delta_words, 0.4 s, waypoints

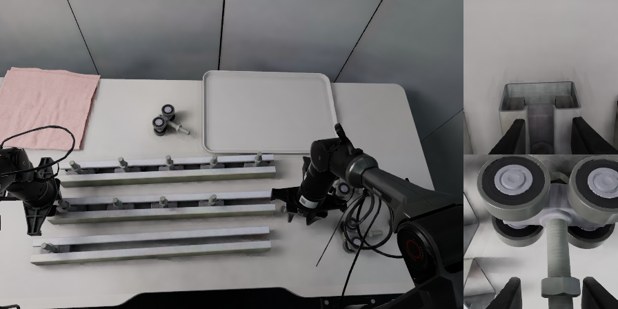R 226 780 208, -4 95 -29, 99 0 -15, 38. L -334 789 225, 0 100 0, -5 0 100, 30. Camera 843, 8 90 42, 100 -9 0

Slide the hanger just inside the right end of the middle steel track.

R right 2 up 12 away 14 tipaway 12 tipright 2 open 2 L right 1 down 11 near 5 tipnear 1 open 1
